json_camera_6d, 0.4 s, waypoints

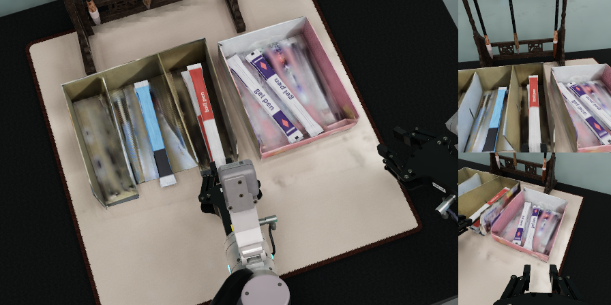R 230 -13 933, -61 -45 65, 72 -66 22, 28. L -11 22 985, -22 -68 70, 97 -24 8, 17. Camera 1000, 0 -33 -95
{"right": {"position": [0.230, -0.013, 0.933], "rotation": [-0.329, -0.602, -0.728, 0.719, -0.659, 0.220], "gripper": 0.028}, "left": {"position": [-0.011, 0.022, 0.985], "rotation": [-0.113, -0.692, -0.713, 0.969, -0.236, 0.076], "gripper": 0.017}}

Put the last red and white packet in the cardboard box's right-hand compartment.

{"right": {"position": [0.230, -0.013, 0.933], "rotation": [-0.330, -0.601, -0.728, 0.719, -0.659, 0.219], "gripper": 0.028}, "left": {"position": [-0.014, 0.018, 0.999], "rotation": [-0.136, -0.719, -0.682, 0.961, -0.263, 0.086], "gripper": 0.012}}
